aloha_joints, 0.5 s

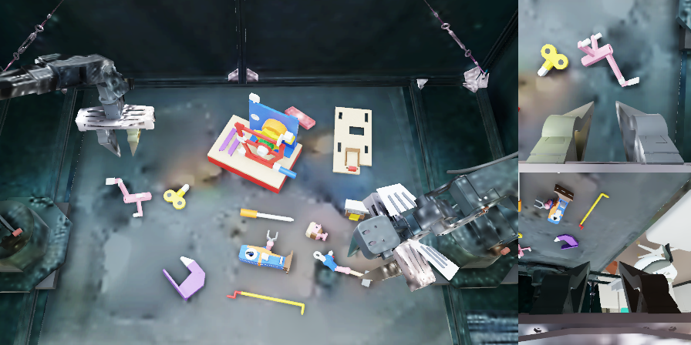R joints 20 -36 40 1 46 -1, -109 -189 234, -23 59 -78, -93 -37 0, 35. L joints 48 2 30 -12 69 -38, 183 252 92, -27 -3 -96, -2 100 -2, 25. Camera -313 -21 961, 45 -1 -89, -1 -100 1
[0.845, 0.041, 0.517, -0.208, 1.203, -0.661, 0.46, 0.349, -0.623, 0.707, 0.015, 0.795, -0.013, 0.64]

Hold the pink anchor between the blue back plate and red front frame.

[0.901, 0.211, 0.469, -0.269, 1.335, -0.858, 0.47, 0.351, -0.608, 0.709, 0.000, 0.787, 0.001, 0.64]
